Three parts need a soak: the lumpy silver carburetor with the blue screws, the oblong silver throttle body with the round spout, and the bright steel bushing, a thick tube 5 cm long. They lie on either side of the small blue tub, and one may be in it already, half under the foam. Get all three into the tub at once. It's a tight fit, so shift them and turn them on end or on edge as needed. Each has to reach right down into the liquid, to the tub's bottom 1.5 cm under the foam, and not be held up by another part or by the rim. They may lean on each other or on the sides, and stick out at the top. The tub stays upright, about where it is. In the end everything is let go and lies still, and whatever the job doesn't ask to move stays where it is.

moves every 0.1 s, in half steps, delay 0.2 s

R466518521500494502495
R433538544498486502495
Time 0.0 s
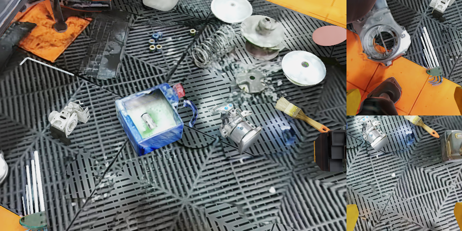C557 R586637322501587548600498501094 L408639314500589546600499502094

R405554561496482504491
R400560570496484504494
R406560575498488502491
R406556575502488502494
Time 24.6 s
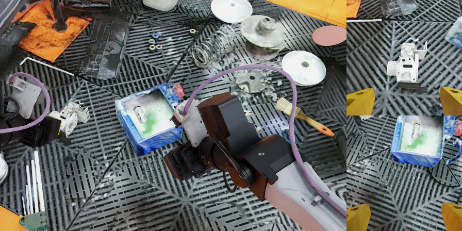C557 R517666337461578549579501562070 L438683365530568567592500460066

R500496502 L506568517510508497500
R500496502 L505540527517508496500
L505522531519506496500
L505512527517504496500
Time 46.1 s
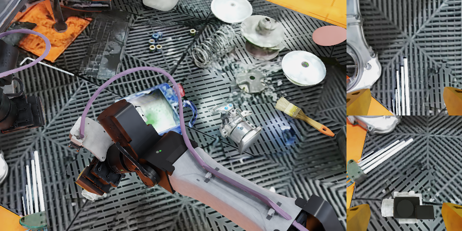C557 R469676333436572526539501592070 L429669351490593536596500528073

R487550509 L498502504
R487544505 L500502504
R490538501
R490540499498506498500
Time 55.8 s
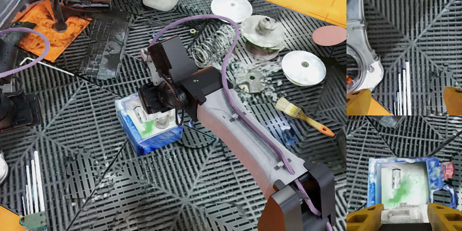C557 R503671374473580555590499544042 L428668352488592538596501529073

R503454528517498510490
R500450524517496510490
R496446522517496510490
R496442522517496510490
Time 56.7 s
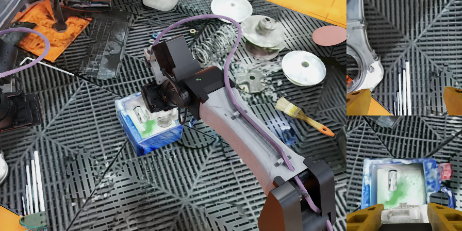C557 R504673376473580554589499545042 L428668352488592538596501529073

R498436524519498510490
R498436522519498510490
R498436522519498510490
R498436524519498510490
R498436522519498510490
R498436524519498510490
R498436524519498510490
R498436522519498510490
R500500500500500500490
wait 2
R502484504
R499464510510500505490
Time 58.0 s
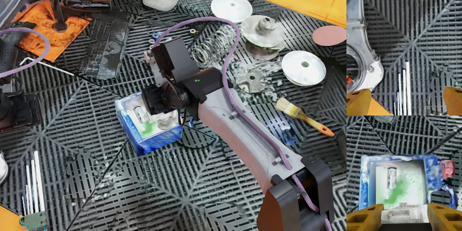C557 R505676376475582552589499545042 L428668352488592538596501529073

R499462508510500505490
R499462508510500505490
R495430514525500515490
R490396517542498524490
R483398528542498524490
R473400546536498522490
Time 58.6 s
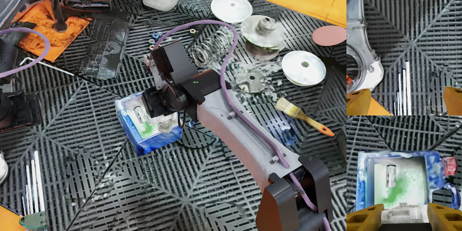C557 R505678376474581553589499545042 L428668352488592538596501529073

R466412559530498517490
R464428563527498515490
R473464548521498512490
R483494530513498507490
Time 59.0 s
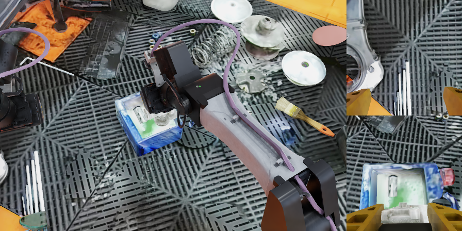C557 R503674379471575559589500545042 L428668352488592538596501529073

R490506519511498507490
R490512517509498507490
R490496519511498507490
R488474523515500510490
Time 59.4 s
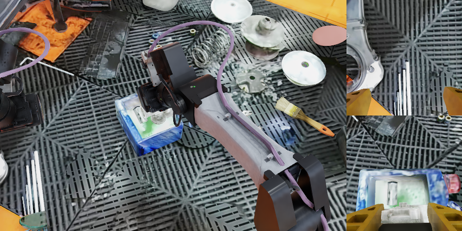C557 R501679381471576559589500545042 L428668352488592538596501529073

R488456523517500510490
R488446523519500510490
R488448521517498510490
R488448521517498510490
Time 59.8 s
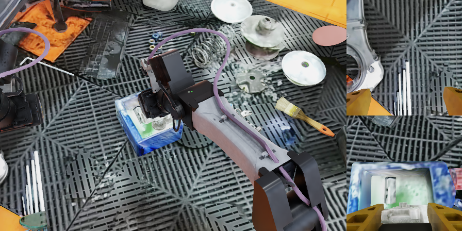C557 R502684381472577557589500545042 L428668352488592538596501529073

R488450519515498510490
R490450519515498510490
R490450519515498510490
R490450519515498510490
R490450519515500510490
R490450519517500510490
R490450519515498510490
R490450519515498510490
R490448519515498510490
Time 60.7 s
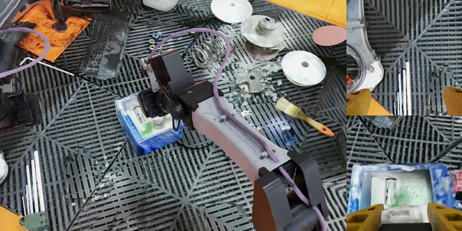C557 R501684381471576558589500545042 L428668352488592538596501529073

R500500500500500500490
hold
hold
R498490504
R495478508506500505490
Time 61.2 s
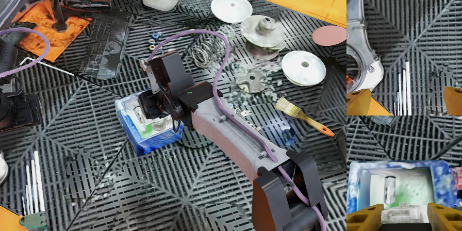C557 R502686380472578556589500545042 L428668352488592538596501529073

R493470509508500505490
R493470509508500505490
R489456525519498512490
R488442543530498517490
R480442558530498517490
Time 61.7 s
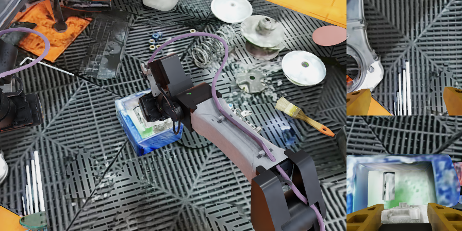C557 R502688380473579555589500545042 L428668352488592538596501529073

R475438568527498515490
R468438577525498513490
R468444579521498512490
R477456566517500510490
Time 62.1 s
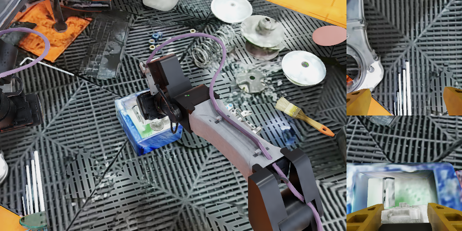C557 R500689384471576559589500545042 L428668352488592538596501529073

R487464551513500507490
R495474534512500505490
R499476526510500505490
R500474524512500505490
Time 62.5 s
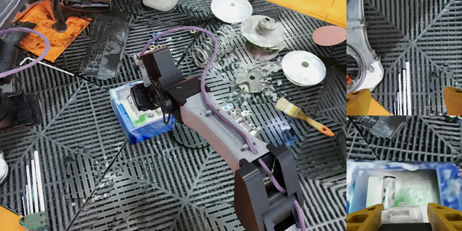C557 R496691390470575559589500545042 L428668352488592538596501529073

R500468524512500505490
R500474524510500505490
R502480522510500505490
R502486520508500505490
R502492520508500503490
R502496518506500503490
R502496518506500503490
R502496520506500503490
R502496520506500503490
R502496518506500503490
R502496518506500503490
R502496520506500503490
R502496520506500503490
R502496518506500503490
R502496520506500503490
R502496520506500503490
R502496518506500503490
R502496518506500503490
R502496518506500503490
R502496520506500503490
R502496520506500503490
R503472512512500505490
R504450502515500508490
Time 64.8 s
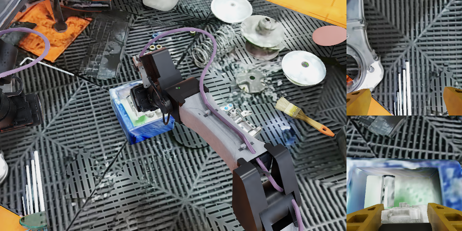C557 R496692390470575559589500545042 L428668352488592538596501529073

R507438493517500510490
R510426481517500510490
R515428469513500507490
R520430464512500505490
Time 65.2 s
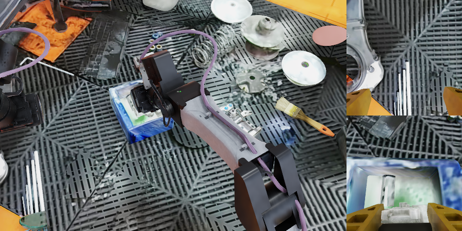C557 R496692390469573561589500545042 L428668352488592538596501529073

R519430468511500507490
R517430472511500507490
R515432475511500507490
R515432473511500507490
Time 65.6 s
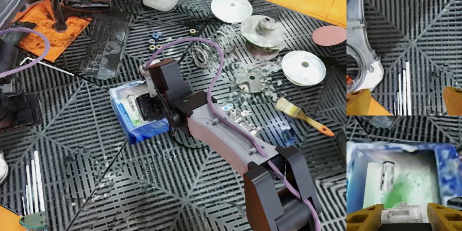C557 R500692384469573561589500545042 L428668352488592538596501529073

R515432473511500507490
R515434473511500507490
R513436473511500507490
R513438473511500507490
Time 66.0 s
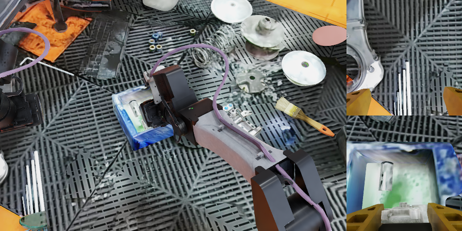C557 R502692380469573561589500545042 L428668352488592538596501529073

R508448479508500505490
R505458486506500505490
R501464492504500502490
R501464492
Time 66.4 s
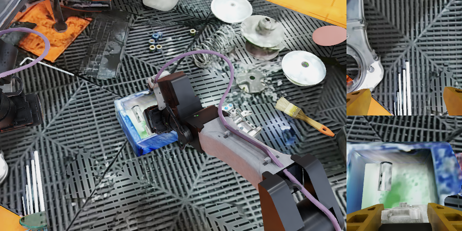C557 R504692376469573561589500545042 L428668352488592538596501529073

R501470492
R503476490
R503482490500500502490
R503488488
R503492488498500500490
R503492488
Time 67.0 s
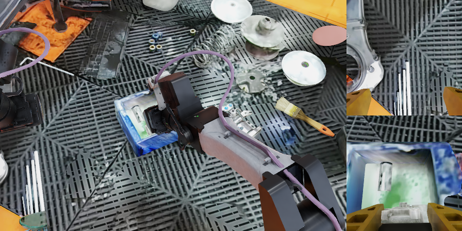C557 R504692376469572561589500545042 L428668352488592538596501529073

R503492488
R503492488
R503492488
R503492488
R503492488
R503492488
R503494490
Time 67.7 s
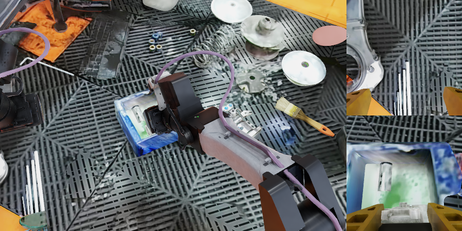C557 R504692376469572562589500545042 L428668352488592538596501529073

R501492494
R500492496
R498492496
R498492496
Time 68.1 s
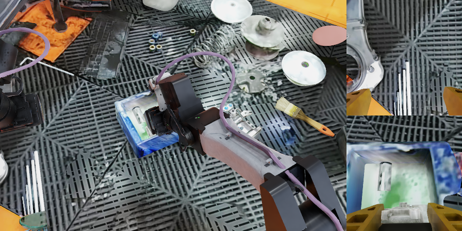C557 R505692375469573561589500545042 L428668352488592538596501529073

R500492496
R500492496
R498492496
R498492496
R500492496
R500492496
R498466504502500500490
R495440512506500503490
R492414521508500505490
R489390531513498507490
R481380548519498510490
R478382560523500512490
R475406568521500510490
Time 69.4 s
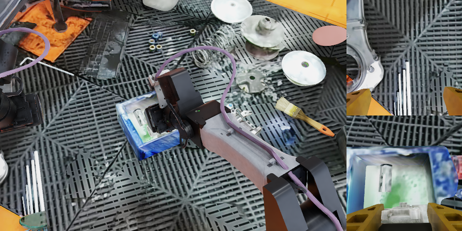C557 R505688375471575559589500545042 L428668352488592538596501529073

R473438570517500508490
R473474570512498505490
R475498568508498503490
R477500566506500501490
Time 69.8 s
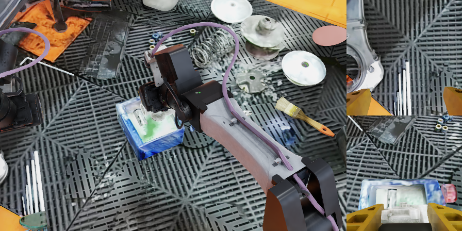C557 R501675381468570564589501545042 L428668352488592538596501529073

R479490568510500503490
R484490559512500505490
R491500545514500505490
R496514538512500503490
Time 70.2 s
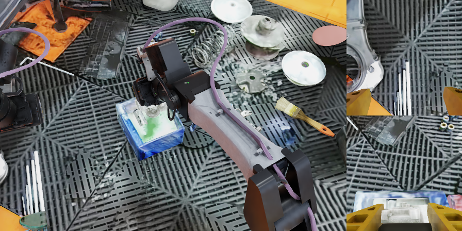C557 R498680387469573561589501545042 L428668352488592538596501529073

R494524536510498503490
R494518538512498505490
R494522536512498505490
R494516536512498505490
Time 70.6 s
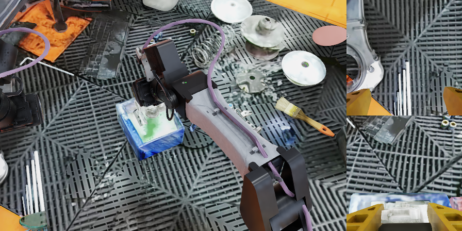C557 R498683388470574560589501545042 L428668352488592538596501529073

R492512537512500505490
R492502539514498505490
R492500537514498505490
R492498537514500505490
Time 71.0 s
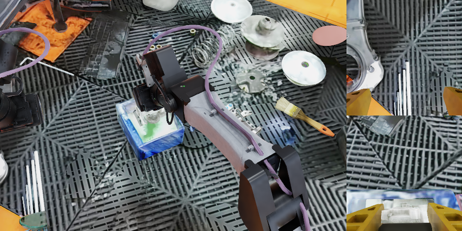C557 R498689388470576558589501545042 L428668352488592538596501529073

R492498537514498505490
R492502537512498505490
R492504535512498505490
R492498537514498505490
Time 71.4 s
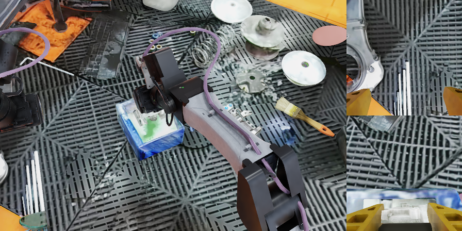C557 R498691388471577557589501545042 L428668352488592538596501529073

R492494535514500505490
R492492535514500505490
R492492535514500505490
R492494535514500505490
R492492535514500505490
R492492535514498505490
R492492535514498505490
R492492535514500505490
R492492535514500505490
R492492535514500505490
R492494535514500505490
R492494535514498505490
R495492534512498505490
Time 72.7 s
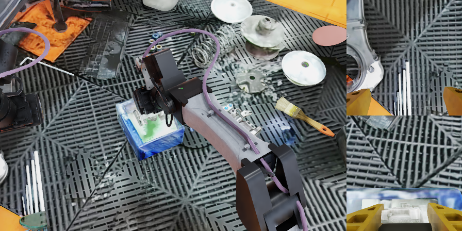C557 R498692388471577557589501545042 L428668352488592538596501529073

R497492530510500503490
R497494528510500503490
R497494526510500503490
R497494526510500503490
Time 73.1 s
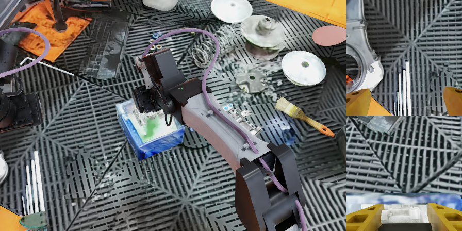C557 R497692389470576558589501545042 L428668352488592538596501529073

R497494526510500503490
R497494526510500503490
R497494526510500503490
R498494524510498503490
R498494522508498503490
R498494518506500503490
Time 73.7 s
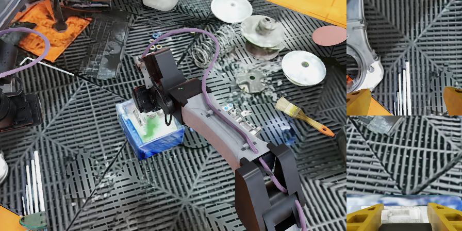C557 R497692390470575559589500545042 L428668352488592538596501529073

R498494516506500503490
R500494516
R501494514
R501494514
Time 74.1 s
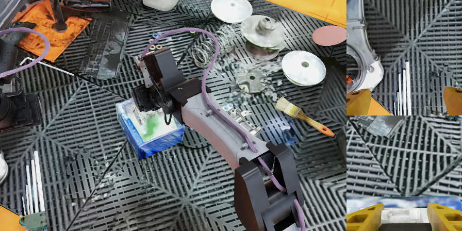C557 R497692391470575559589500545042 L428668352488592538596501529073

R501494514
R501494514
R501494514
R501494514
R501494512
R501494512
R501494512
R499494512
R499494512
R499494512
R501494512
R499494510
R499494510
R501494510
R501494510504500502518
R499494510504500502518
R499494510504500502516
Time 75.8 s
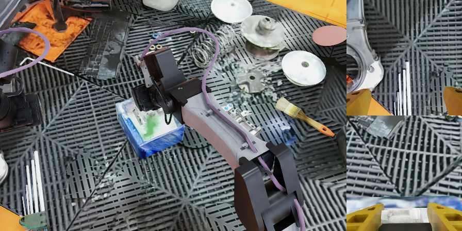C557 R497692391469574560589500545042 L428668352488592538596501529073

R502504502
R503514492494500497500
R503520488492500495500
R511480469492500495500
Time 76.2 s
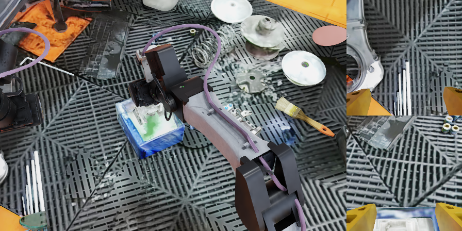C557 R497688394468570564589501545058 L428668352488592538596501529073

R521438448492500495500
R547418428490496495500
R573398413490494495500
R607426418491488493508
R630472427487486491508
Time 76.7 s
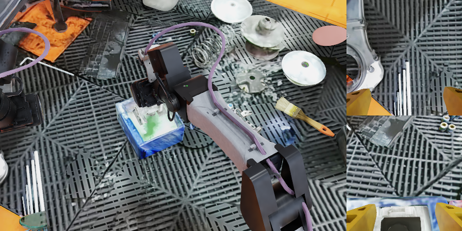C557 R499683389468571563589500545058 L428668352488592538596501529073

R641522432481482488510
R637546433479478488506
R626542428481474490509
R616526425485470492506
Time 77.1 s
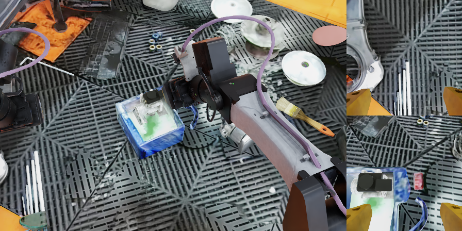C557 R521675382468573560588499547069 L428668352488592538596501529073

R612510425486470495509
R612510423486470495506
R613520417482468494508
R613530411479468494506
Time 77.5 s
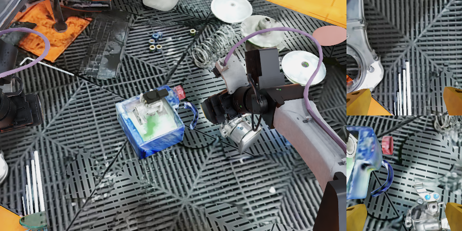C557 R544679377467577555584498554079 L428668352488592538596501529073

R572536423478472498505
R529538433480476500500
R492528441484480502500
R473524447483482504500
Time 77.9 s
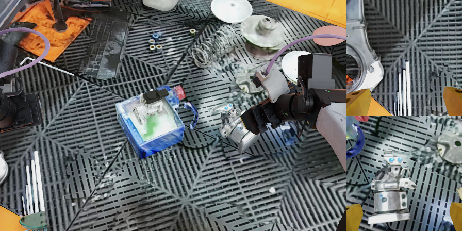C557 R565681372467580551580495559086 L428668352488592538596501529073

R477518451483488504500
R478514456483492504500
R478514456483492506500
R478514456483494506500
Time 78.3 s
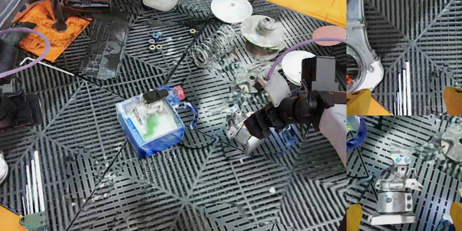C557 R565683371466580549577495563086 L428668352488592538596501529073

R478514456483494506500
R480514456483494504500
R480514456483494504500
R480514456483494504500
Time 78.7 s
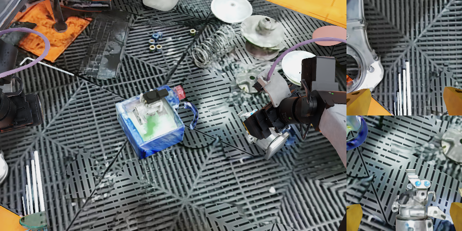C557 R565683371465580549577495564086 L428668352488592538596501529073

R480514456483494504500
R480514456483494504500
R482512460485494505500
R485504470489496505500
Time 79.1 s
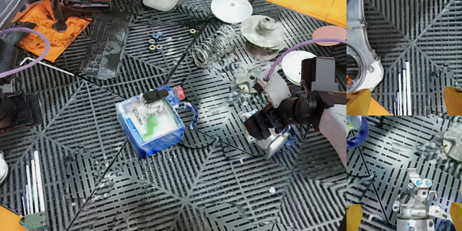C557 R565684370465581547577496564086 L428668352488592538596501529073

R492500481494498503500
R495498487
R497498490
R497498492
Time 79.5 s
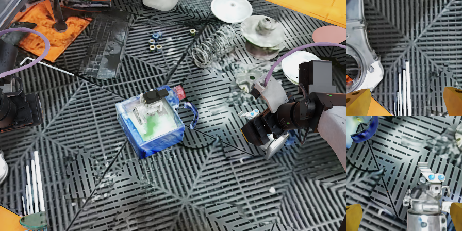C557 R563685367463582543576500566086 L428668352488592538596501529073

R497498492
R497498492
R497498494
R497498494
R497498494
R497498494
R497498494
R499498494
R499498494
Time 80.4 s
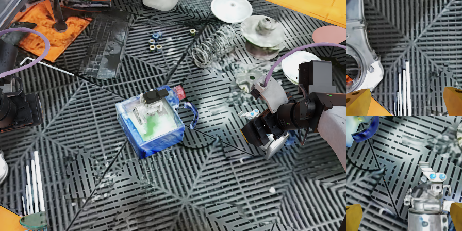C557 R563685366463583542575501566086 L428668352488592538596501529073

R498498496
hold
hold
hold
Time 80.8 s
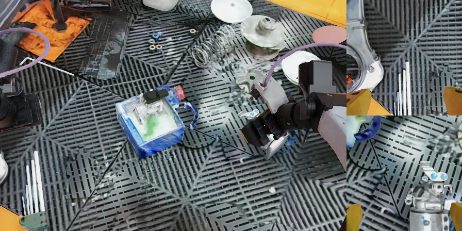C557 R563684366462583542575501566086 L428668352488592538596501529073

R529506489
R558510482
R570510479
R582524484502504498500
R576540487
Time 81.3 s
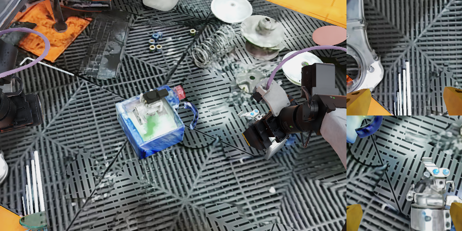C557 R566685364462583541575502566086 L428668352488592538596501529073

R553538493
R527546509
R506552523
R496564524
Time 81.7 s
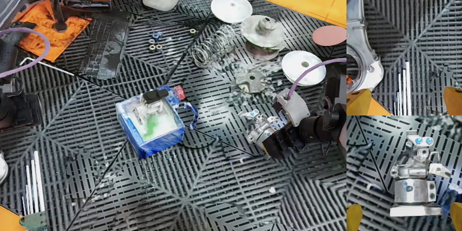C557 R576690361463583541577502564086 L428668352488592538596501529073

R494564521
R494562520
R496554520
R498550518
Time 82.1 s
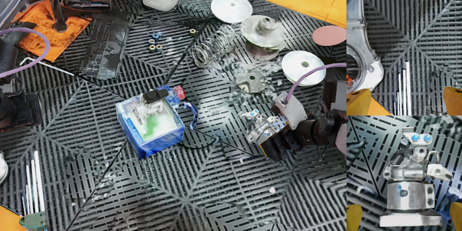C557 R576695362463582543576500565086 L428668352488592538596501529073

R499548514
R497548512
R499548510494502501500
R499548510494502501500
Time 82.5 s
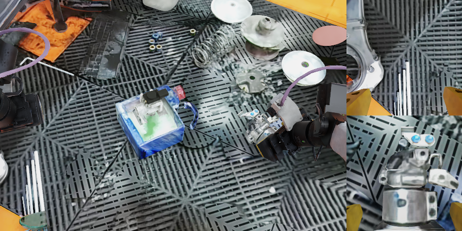C557 R575698364463582544575499566086 L428668352488592538596501529073

R499548508494504501500
R499540506496504502500
R501534506
R502532504
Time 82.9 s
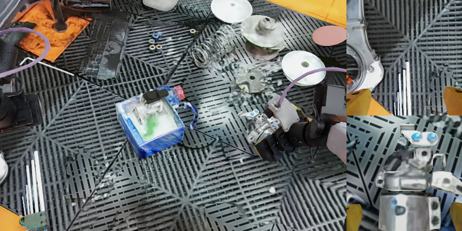C557 R575701365462582544575499566086 L428668352488592538596501529073

R504530504494502499500
R504530502494502499500
R502530502494502499500
R504532502494502499500
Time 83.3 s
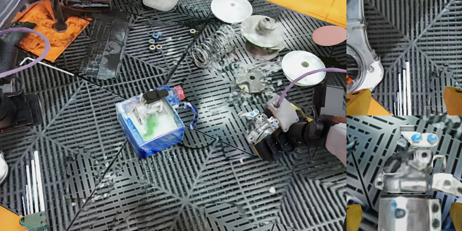C557 R574701365462581544575499566086 L428668352488592538596501529073

R504532502494502499500
R504532502494502499500
R504532502494502499500
R504532502494502499500
R504526500494502499500
R504514502
R504502504
R504498504
